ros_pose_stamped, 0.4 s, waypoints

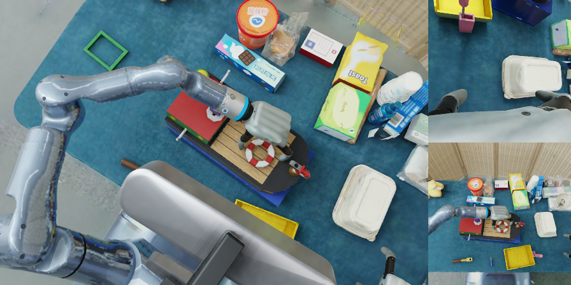R 312 -378 149, 31 46 -83, 91 11 40, 97, tips -21 77 139, -27 160 136, -31 81 85, -49 78 81, -63 79 64. L 390 -1 186, -59 -20 -79, 32 -95 0, 87, tips 23 77 138, 35 152 137, 29 80 71, 47 78 67, 63 84 55. Camera 216 14 1083, 14 10 -99, 58 -82 0
right_pose: {position: {x: 0.3124, y: -0.3778, z: 0.1495}, orientation: {x: -0.601, y: -0.745, z: -0.287, w: 0.027}}
right_gripper: {position: 0.0970}
right_thumb: {thumb_x: -0.0209, thumb_y: 0.0769, thumb_z: 0.1392}
right_index: {index_x: -0.0270, index_y: 0.1598, index_z: 0.1356}
right_middle: {middle_x: -0.0310, middle_y: 0.0813, middle_z: 0.0849}
right_ring: {ring_x: -0.0493, ring_y: 0.0782, ring_z: 0.0811}
right_little: {little_x: -0.0630, little_y: 0.0794, little_z: 0.0642}
left_pose: {position: {x: 0.3895, y: -0.0014, z: 0.1860}, orientation: {x: 0.932, y: 0.155, z: -0.323, w: 0.054}}
left_gripper: {position: 0.0870}
left_thumb: {thumb_x: 0.0231, thumb_y: 0.0774, thumb_z: 0.1376}
left_index: {index_x: 0.0346, index_y: 0.1523, index_z: 0.1365}
left_middle: {middle_x: 0.0294, middle_y: 0.0802, middle_z: 0.0714}
left_ring: {ring_x: 0.0474, ring_y: 0.0783, ring_z: 0.0667}
left_little: {little_x: 0.0627, little_y: 0.0838, little_z: 0.0548}

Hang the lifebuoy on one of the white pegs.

left_pose: {position: {x: 0.3897, y: -0.0009, z: 0.1715}, orientation: {x: 0.932, y: 0.155, z: -0.323, w: 0.054}}
left_gripper: {position: 0.0854}
left_thumb: {thumb_x: 0.0230, thumb_y: 0.0778, thumb_z: 0.1374}
left_index: {index_x: 0.0346, index_y: 0.1519, index_z: 0.1366}
